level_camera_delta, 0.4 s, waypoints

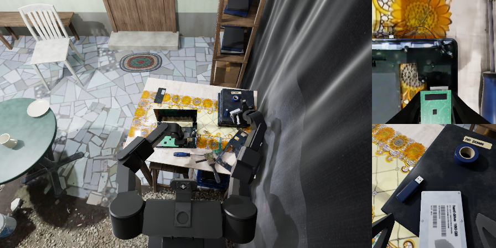R 305 1115 730, -30 70 65, 91 0 41, 100. L -23 1240 591, 35 94 -4, -4 -2 -100, 36. Camera 1265, -1 86 51, 100 2 0

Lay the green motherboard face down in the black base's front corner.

R500500500500500500501 L502505499500500500464
